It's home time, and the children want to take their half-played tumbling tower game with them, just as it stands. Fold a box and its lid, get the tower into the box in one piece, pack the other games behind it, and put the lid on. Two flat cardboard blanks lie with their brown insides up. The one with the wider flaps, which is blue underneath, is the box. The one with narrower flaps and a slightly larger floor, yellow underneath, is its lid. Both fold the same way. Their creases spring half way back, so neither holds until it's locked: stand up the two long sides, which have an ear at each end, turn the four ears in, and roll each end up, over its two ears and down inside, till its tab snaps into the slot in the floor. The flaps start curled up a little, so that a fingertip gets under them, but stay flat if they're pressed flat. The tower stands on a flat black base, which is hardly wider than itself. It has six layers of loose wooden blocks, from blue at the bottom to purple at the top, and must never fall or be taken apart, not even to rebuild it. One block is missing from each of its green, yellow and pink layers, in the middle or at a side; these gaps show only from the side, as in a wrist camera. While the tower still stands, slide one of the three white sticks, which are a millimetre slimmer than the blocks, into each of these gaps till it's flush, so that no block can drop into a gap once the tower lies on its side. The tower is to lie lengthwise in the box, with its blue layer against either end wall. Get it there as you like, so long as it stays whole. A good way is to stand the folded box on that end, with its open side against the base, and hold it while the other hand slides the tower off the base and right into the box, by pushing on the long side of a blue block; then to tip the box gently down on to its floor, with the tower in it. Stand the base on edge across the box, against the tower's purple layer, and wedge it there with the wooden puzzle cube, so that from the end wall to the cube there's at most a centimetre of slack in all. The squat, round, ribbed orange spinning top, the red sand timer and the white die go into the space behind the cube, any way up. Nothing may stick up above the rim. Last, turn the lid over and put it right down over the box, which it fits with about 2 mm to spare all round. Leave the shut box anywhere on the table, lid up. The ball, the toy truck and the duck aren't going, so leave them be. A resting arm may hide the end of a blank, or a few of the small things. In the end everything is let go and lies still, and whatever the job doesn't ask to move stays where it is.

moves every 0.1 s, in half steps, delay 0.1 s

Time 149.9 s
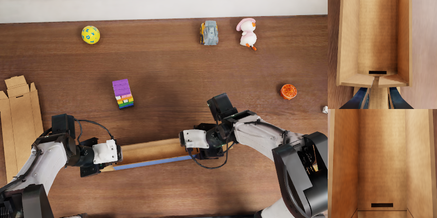C568 R522725303452588493486500599061 L459718291549587509516501401021

R507504499
R507504499
R509504500
R507504499
R507504499
R507504499
R507504499
R507504499 L481482498500500500525
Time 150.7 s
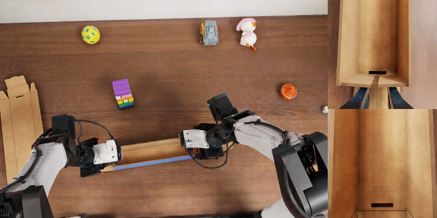C568 R522725303452588493486500599061 L459717291549587509516501401021

R507504499 L460464496500500500525
R507504499 L433440499496486500512
R507504499 L411422513497474503500
R507504499 L402442513487456505500
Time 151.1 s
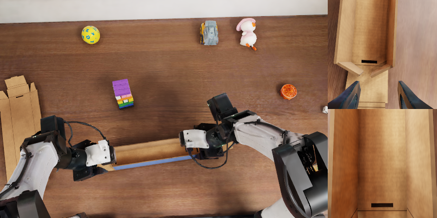C568 R522725303452588493486500599061 L454711287552585506522493403045

R507504499 L400466508478444505500
R507504499 L410488500465434504500
R507504499 L417502494455428502500
R507504499 L429508493450424500500
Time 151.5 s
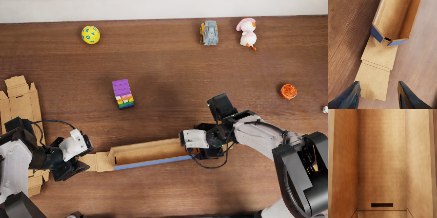C568 R522725303452588493486500599061 L442705288551585513550483415045

R507504499 L435510493447420501500
R507504499 L442512492447418501500
R507504499 L445512491445416500500
R507504499 L448518490444416499500
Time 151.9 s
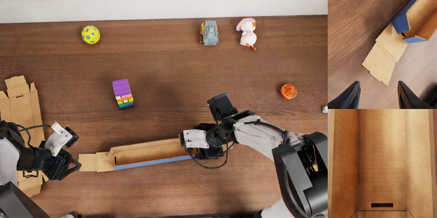C568 R522725303452588493486500599061 L435705288549586513576465446045

R507504499 L449524492445416500500
R507504499 L452536490448422499500
R507504499 L453546492453428501500
R507504499 L460556491464448502500
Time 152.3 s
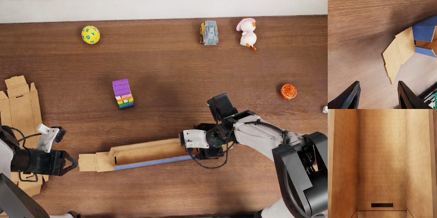C568 R522725303452588493486500599061 L430709288548587512588454488045

R507504499 L472560485471464502500
R507504499 L483548479476478500500
R507504499 L486532476479488502500
R507504499 L485520480486492502500
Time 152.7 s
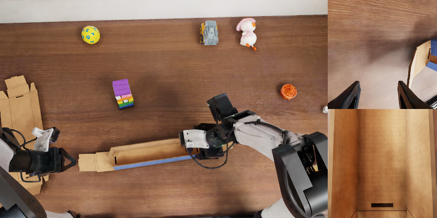C568 R522725303452588493486500599061 L428715289546588512588453508045

R507504499 L485518480488496503500
R507504499 L485518480488496503500
R507504499 L487518481488498503500
R507504499 L489514484489498504500
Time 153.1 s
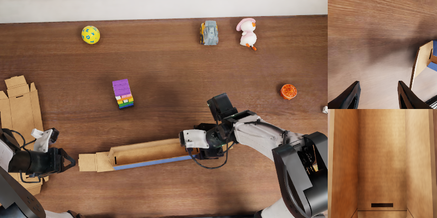C568 R522725303452588493486500599061 L427716288546588511587453511045

R507504499 L491508490494500504500
R507504499 L494504495
R507504499 L496502498
R507504499
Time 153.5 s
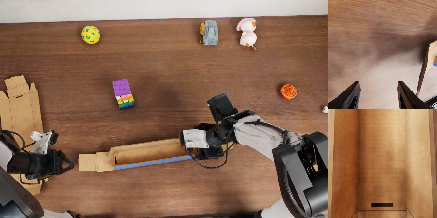C568 R522725303452588493486500599061 L426717287545589508588455513045

R507504499
R507504499
R507504499 L514500504502502496500
R507504499 L527502508
R509504500 L537502510503502493500
R507504499 L543500511502500490500
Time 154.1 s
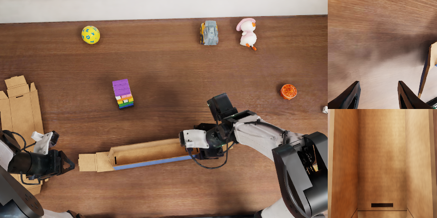C568 R522725303452588493486500599061 L427718286544589507588455513045

R507504499 L547484512504498480500
R507504499 L549470513507498470500
R507504499 L551462514510498463500
R507504499 L551458518512500459500
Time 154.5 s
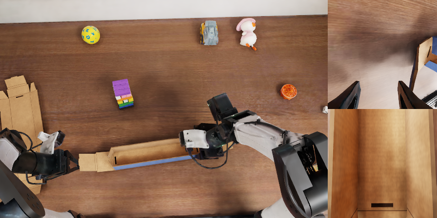C568 R522725303452588493486500599061 L434716286554584507582445515045

R507504499 L552458525516502459500
R507504499 L552460532520502461500
R507504499 L553460534520502459500
R507504499 L555460533520502459500
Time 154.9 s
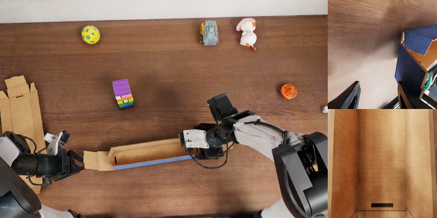C568 R522725303452588493486500599061 L441713286568573508571431515045

R507504499 L555464533520500465500
R507504499 L553470532518500473500
R507504499 L556472527515500476500
R507504499 L558476522511498476500
